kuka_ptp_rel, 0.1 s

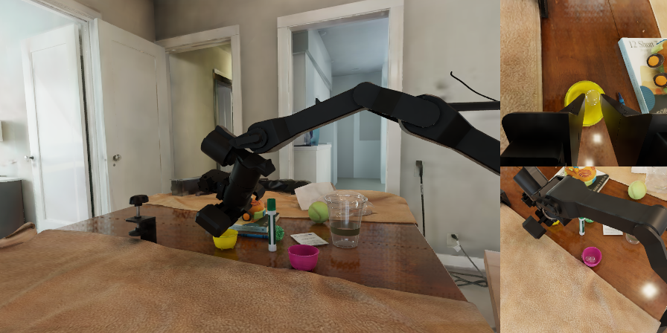R joints 12 146 126 -38 18 -2, 613 72 53, 57 -20 -80, 6 -96 28, 15. Camera 189 541 239, 59 -80 -8, -80 -59 -3

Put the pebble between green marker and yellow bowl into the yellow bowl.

PTP_REL {A1 -0.07, A2 0.45, A3 0.45, A4 -0.13, A5 -0.08, A6 -0.07}
GRIP(2.2)
